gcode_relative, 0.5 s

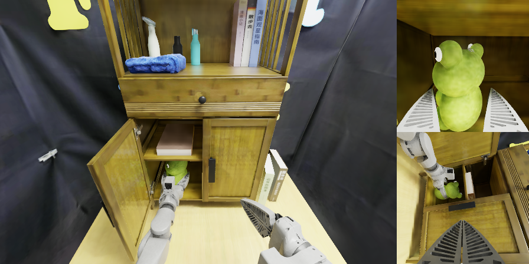R 381 -122 376, 89 42 -18, 23 -9 97, 0. L 695 145 191, 99 -3 -17, -3 -100 0, 119. Base. Camera 52 23 822, 87 0 -50, 0 -100 -1

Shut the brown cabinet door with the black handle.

T2 G91 G1 X-96.2 Y-1.8 Z6.8 A0.0 B0.5 C-1.8 S120.0
